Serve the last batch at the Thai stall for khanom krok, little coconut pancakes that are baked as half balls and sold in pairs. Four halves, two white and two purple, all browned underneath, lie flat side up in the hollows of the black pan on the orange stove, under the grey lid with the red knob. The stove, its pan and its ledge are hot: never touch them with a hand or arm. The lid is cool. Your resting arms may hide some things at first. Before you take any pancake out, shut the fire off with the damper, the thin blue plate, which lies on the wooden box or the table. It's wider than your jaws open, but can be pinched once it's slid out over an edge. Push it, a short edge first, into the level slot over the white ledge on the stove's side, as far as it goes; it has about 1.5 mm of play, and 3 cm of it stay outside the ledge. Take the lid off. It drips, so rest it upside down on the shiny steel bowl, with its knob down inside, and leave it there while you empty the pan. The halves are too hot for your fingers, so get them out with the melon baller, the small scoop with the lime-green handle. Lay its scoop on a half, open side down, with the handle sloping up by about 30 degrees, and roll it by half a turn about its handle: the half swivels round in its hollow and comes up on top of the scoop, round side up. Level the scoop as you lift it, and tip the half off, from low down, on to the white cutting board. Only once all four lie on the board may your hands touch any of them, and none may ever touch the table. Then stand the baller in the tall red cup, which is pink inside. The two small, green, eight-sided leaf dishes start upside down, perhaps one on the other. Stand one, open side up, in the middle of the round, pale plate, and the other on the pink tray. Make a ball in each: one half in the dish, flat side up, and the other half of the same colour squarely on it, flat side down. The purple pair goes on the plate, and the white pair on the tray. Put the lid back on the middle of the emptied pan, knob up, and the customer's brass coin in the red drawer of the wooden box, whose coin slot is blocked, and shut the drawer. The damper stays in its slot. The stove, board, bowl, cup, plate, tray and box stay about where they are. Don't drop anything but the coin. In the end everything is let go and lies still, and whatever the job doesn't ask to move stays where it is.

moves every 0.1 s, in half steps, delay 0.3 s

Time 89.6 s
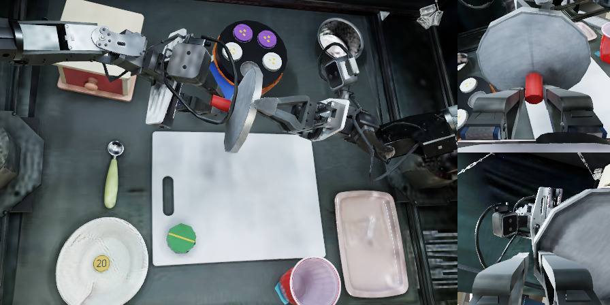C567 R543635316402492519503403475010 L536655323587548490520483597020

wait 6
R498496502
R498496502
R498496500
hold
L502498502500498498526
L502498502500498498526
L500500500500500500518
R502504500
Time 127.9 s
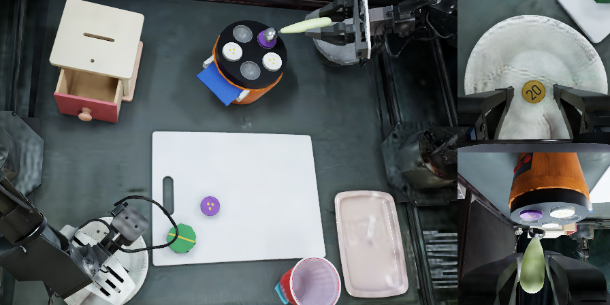C567 R579660373413549503504502600023 L491707262513598516423500564047

R500500506
R500500506
R500500506
R500500506
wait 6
R500504502 L498506500
R502510504 L500512500
R502516504500500502490 L500512502
R504520502 L498508504
R504524498 L498504504502498502471
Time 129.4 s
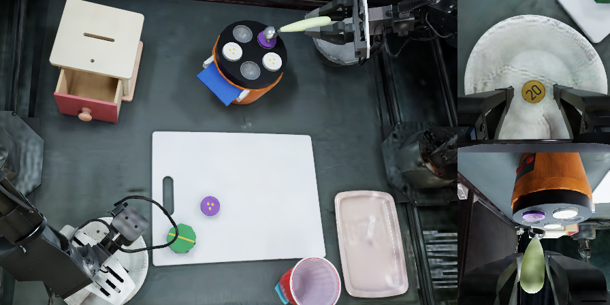C567 R578661375413549504505501600023 L491707262514598516423500564047

R504526496 L498504504502498502471
R502524496 L498504504500498502483
R502522496 L498504502500500502490
R502516496 L498504504500498502490
R502510494 L498504504502498502490
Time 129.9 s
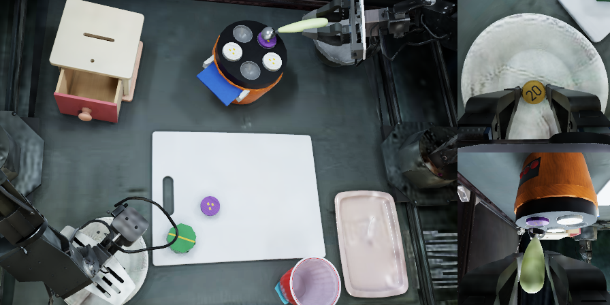C567 R578664376412548504505500600023 L491708262514598516423500564029

R504508494 L498504504
R502508494 L498504502
R504508494 L498504502
R504506494 L498504502
R504506494 L498504504
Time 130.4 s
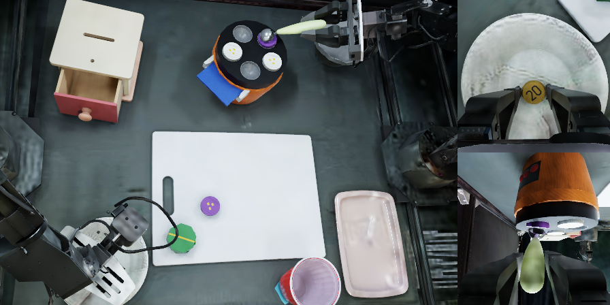C567 R578665376412548504505501600023 L491708262514598516423500564029

R502506494 L498504502
R502506494 L498502504
R502506494 L498502504
R502506494 L500502502
R502506494 L500502502
R502504494
R502502496
hold
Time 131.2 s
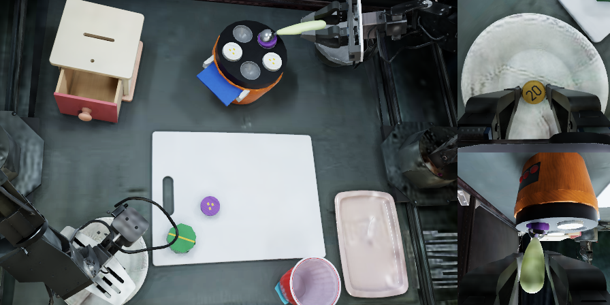C567 R579666376413548504505501600023 L491708262513598516423500564029

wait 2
R502500498484508501490 L497462514
R502502502468518499490 L494422524
R502504500448530500490 L490416573500500502490
R502504500436536501490 L488430615498498504490
R502504500428542502490 L484450647496488504490
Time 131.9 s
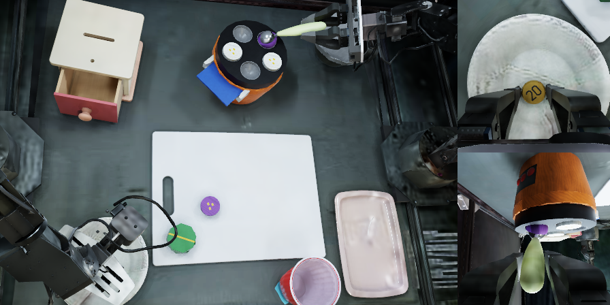C567 R579666376413549504511511599023 L489703264511598518423497564029

R502506500421544504490 L479458655496482502490
R504508498419546505490 L477460655494472498490
R504508498417548505490 L475462654495466494490
R502508496415548505490 L475462654497458494490
R504508496415548503490 L475462654497454494490
